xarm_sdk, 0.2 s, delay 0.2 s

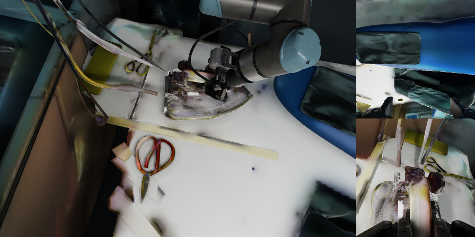R 500 -154 92, 1 -58 -81, -90 -36 25, 29. L 370 368 436, 48 0 -88, 0 100 0, 88. Camera 948 -15 862, -38 -17 -91, -47 88 3
right.set_servo_cartesian([499.6, -153.8, 92.1, 163.1, -31.8, -59.1])
right.set_gripper_position(281)
left.set_servo_cartesian([369.8, 368.0, 435.5, 179.8, 28.5, -179.8])
left.set_gripper_position(849)

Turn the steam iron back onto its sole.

right.set_servo_cartesian([499.6, -153.6, 87.1, 162.4, -32.2, -58.6])
right.set_gripper_position(178)
